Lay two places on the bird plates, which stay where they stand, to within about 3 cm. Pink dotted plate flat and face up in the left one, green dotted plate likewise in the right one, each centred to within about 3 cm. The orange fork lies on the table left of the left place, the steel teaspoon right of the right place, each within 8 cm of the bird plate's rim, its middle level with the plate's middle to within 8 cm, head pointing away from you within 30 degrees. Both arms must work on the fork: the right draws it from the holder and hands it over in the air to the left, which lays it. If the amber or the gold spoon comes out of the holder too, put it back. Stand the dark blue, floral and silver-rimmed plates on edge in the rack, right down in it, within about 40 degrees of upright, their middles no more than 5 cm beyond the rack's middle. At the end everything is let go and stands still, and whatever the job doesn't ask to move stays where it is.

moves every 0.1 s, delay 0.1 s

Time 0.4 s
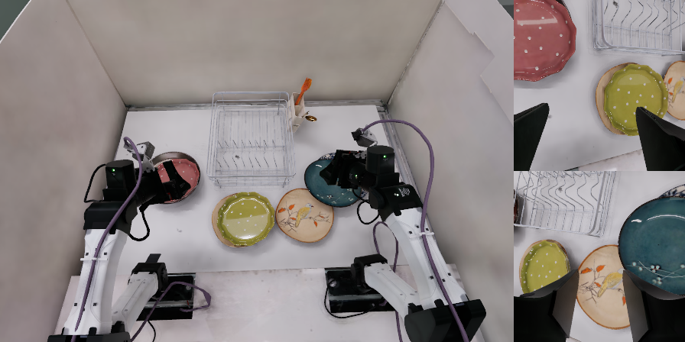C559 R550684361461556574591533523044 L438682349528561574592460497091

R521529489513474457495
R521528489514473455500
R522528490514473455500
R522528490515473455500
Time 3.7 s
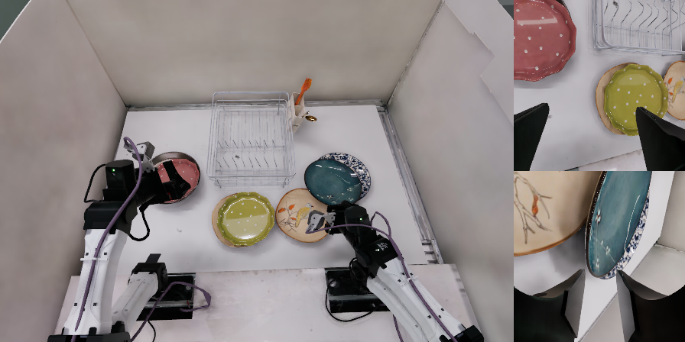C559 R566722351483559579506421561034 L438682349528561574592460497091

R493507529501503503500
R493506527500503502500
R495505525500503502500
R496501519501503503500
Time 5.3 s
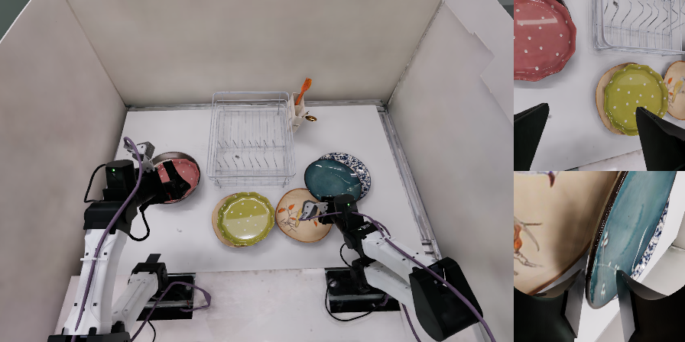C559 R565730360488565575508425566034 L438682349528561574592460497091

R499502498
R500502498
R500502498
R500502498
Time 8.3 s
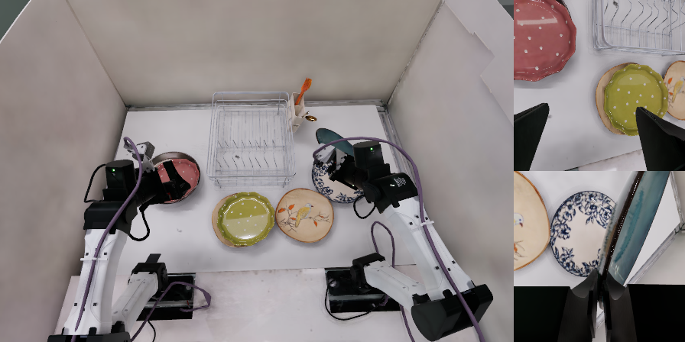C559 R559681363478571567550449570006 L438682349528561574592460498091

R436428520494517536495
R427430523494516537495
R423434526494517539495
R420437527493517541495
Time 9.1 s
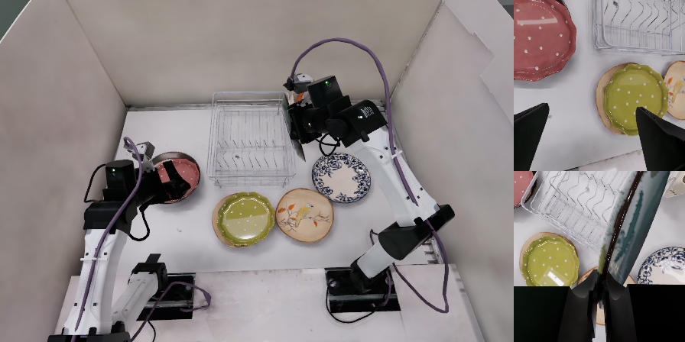C559 R517656376456569557585511552006 L438682349528561574592460498091

R439466533497513533495
R453477536499511524495
R472490534502507514495
R484497533504505508495
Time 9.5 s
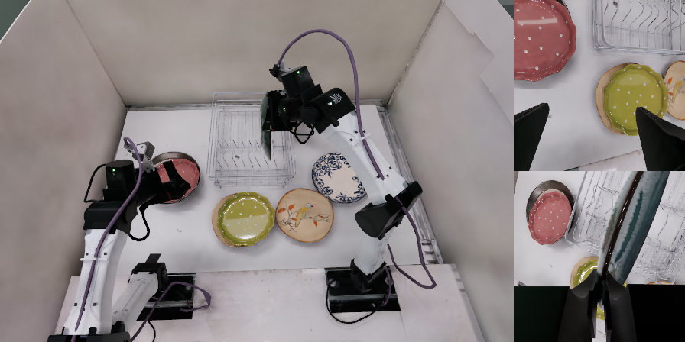C559 R501659384450568554587536535006 L438682349528561574592460498091

R490492527507503506495
R493484523509502506495
R494475520511501507495
R494470517512501508495
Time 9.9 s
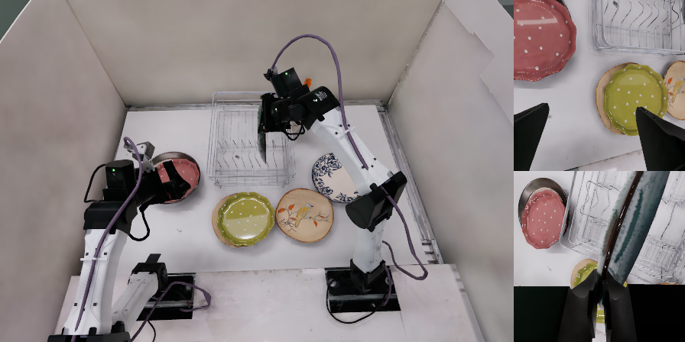C559 R499667388453573550588536530006 L438682349528561574592460498091

R494467516513500508495
R493465514513500509495
R493464514513500509495
R493464514514500509495
R493465514513500508495
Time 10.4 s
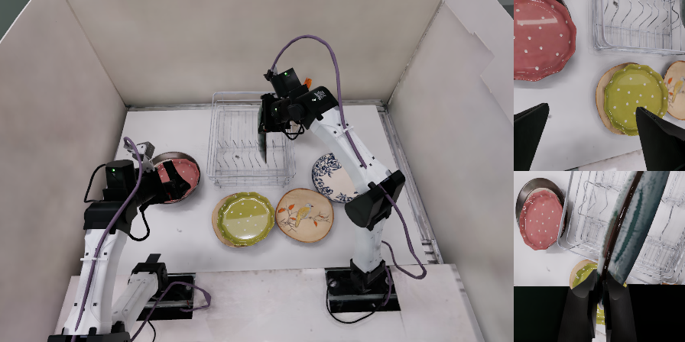C559 R499667389454573550588536529006 L438682349528561574592460498091

R493468512512500508495
R495472508510500506495
R496481506507500505495
R499488501504500503495
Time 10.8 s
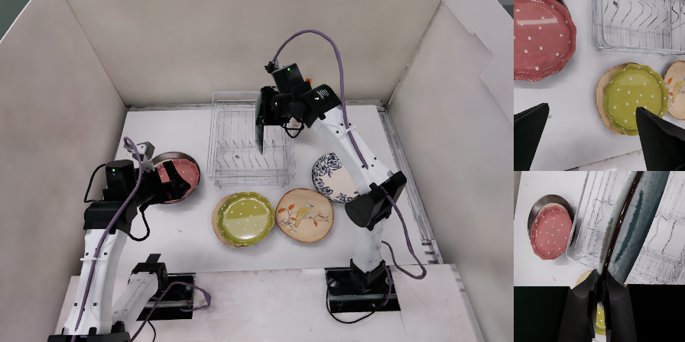C559 R497662392450566556587538532006 L438682349528561574592460498091

R501491499503500502495
R502493498
R502494497
R502499498
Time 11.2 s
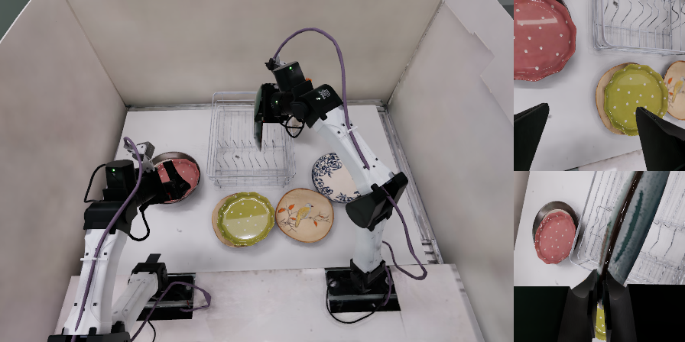C559 R497659393448563558586539533006 L438682349528561574592460498091

R501505499
R500510500498500498495
R499511500497500498495
R499510500497500498495
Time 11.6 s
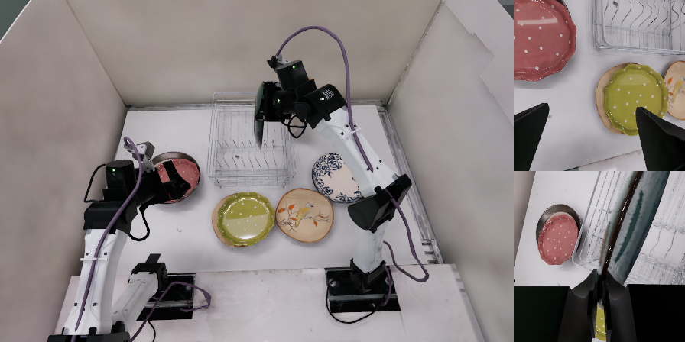C559 R497657392448562559585540534006 L438682349528561574592460498091

R499507500
R499507500
R499507500
R499506500
R498510501498500498495
R497513503497500498495
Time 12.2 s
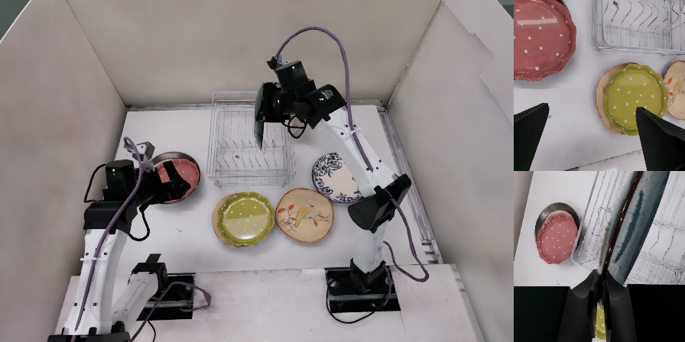C559 R497658392448563558586539534006 L438682349528561574592460498091

R494521506496499497495
R492531509494500496495
R491539511492499495495
R491543511492499494495
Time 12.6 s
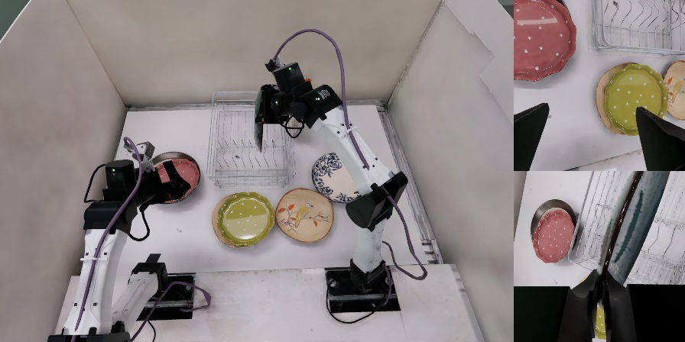C559 R497662393450565556586539532006 L438682349528561574592460498091

R495544509491500494495
R497543506491500494495
R501544505491501494495
R503548505490501493495
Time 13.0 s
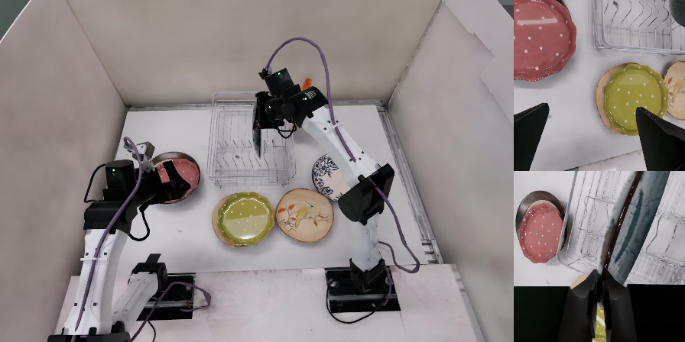C559 R495673396453572551588537530006 L438682349528561574592460498091

R503550506489501493495
R504549507490501493495
R504544506491501494495
R504537503492501495495
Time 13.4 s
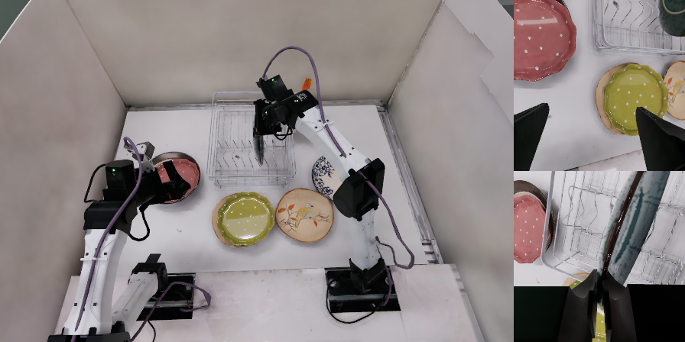C559 R495685398458578546590534526006 L438682349528561574592460498091

R503527502494501496495
R503522501495500497495
R503518500496500497495
R503515500497500498495
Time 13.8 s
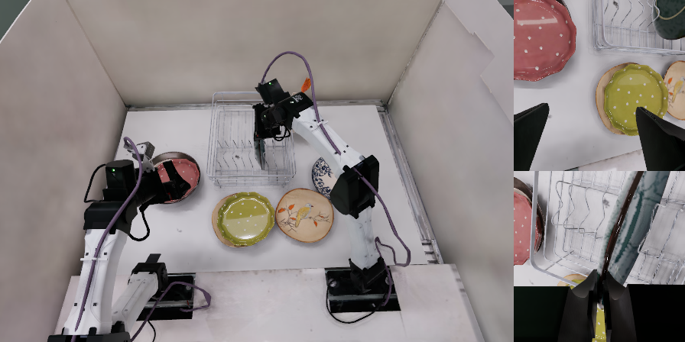C559 R495690398460581543591533524006 L438682349528561574592460498091

R503513499497500498495
R503513499497500498495
R504513498497500498495
R504513498496500498495
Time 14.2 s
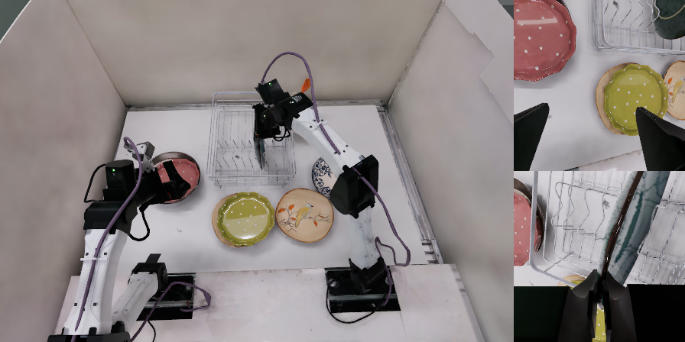C559 R495690399460581543591533524006 L438682349528561574592460498091

R504512498497500498495
R503508498497500498495
R502505497
R501503497
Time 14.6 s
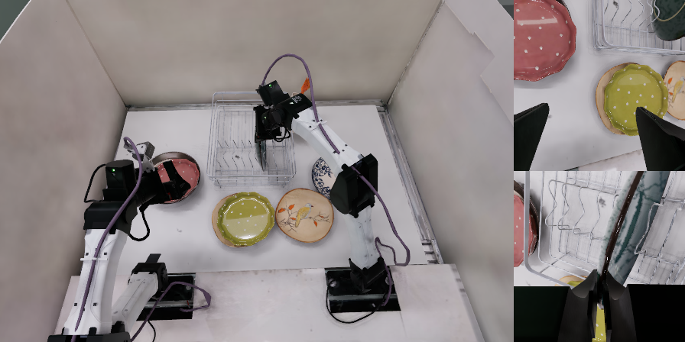C559 R496693399461582542592532523006 L438682349528561574592460498091

R501501497
R500499497
R500498498
R499497499
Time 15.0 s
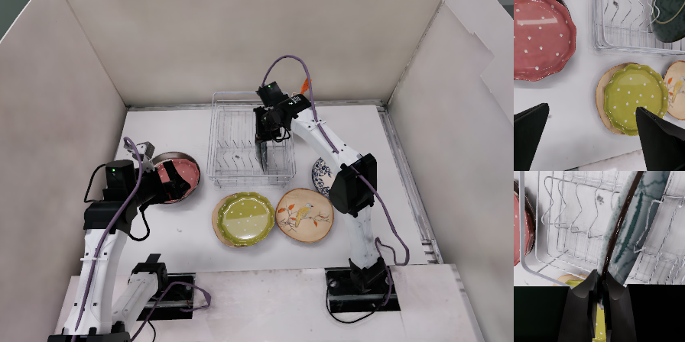C559 R496694398462583541592532523006 L438682349528561574592460498091

R499497499
R500497499
R499498499
R499498500
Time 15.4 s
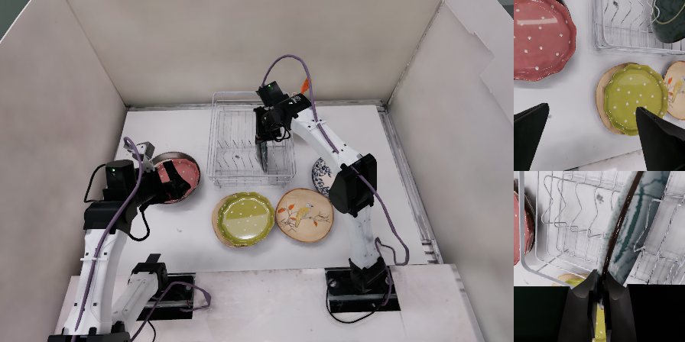C559 R496694398462583540592531523006 L438682349528561574592460498091

R499498500
hold
R499498501
hold
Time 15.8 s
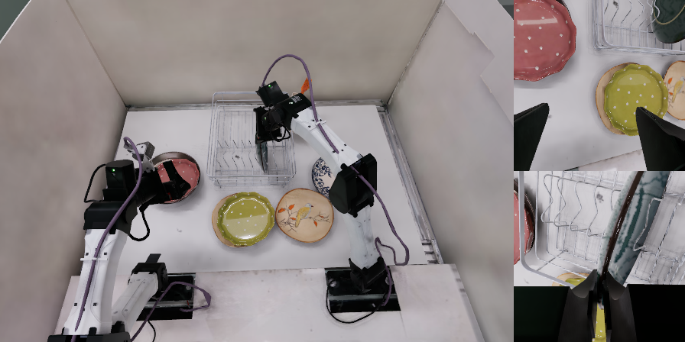C559 R497694398462583540592531523006 L438682349528561574592460498091

R499499501
hold
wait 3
R499500501501500500523
R499499501501500501523
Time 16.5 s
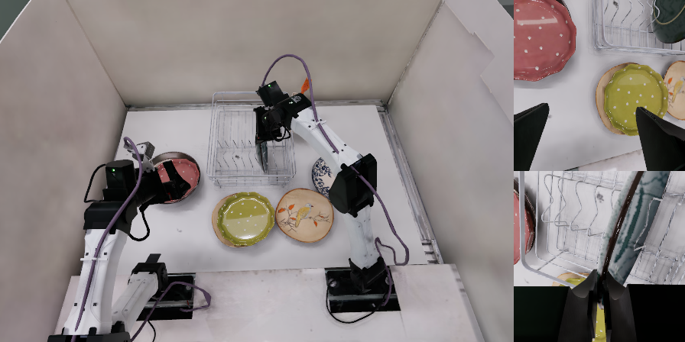C559 R497694398462583540592531523006 L438682349528561574592460498091

R500500501501500500521
R504504497
R506506494497501497500
R507506494497501497500
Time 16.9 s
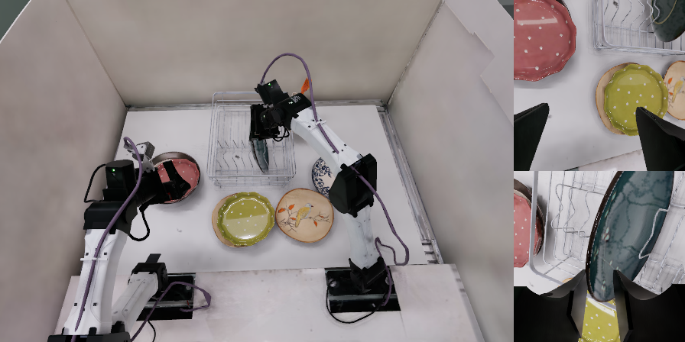C559 R494692400458580542591534525028 L438682349528561574592460498091

R507506494497501497500
R504504493497502497500
R501501493497502497500
R496500492496502497500
R492498491496502497500
R496491488497500496500
R502492484497499496500
